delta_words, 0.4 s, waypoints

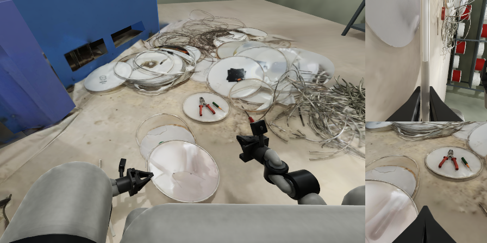R 215 491 395, -39 34 85, 91 1 41, 0. L -133 643 318, 83 30 48, 26 -95 15, 10. Base. Camera 748, 0 71 70, 100 0 0

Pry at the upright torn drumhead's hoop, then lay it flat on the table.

R right 0 tipaway 0 L left 2 down 28 tipaway 1 tipright 2 close 10 B500500500
